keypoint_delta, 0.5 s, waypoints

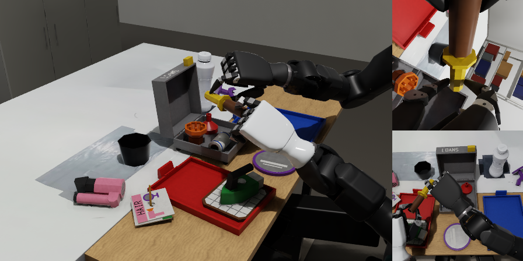R 40 389 886, -88 47 -7, -43 -85 -31, 18, tips 21 72 204, 16 113 201, 3 68 134, -20 76 137, -43 84 138. L 93 386 803, -56 5 83, -49 -82 -28, 21, tips 6 90 184, 10 134 180, 20 97 133, 42 104 129, 65 111 125. Camera 578, 0 48 88, 100 -1 0

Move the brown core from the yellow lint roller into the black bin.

R500500500496491496505508502t500500500i500500500 L526497461506509504495491497t500500500i500500500
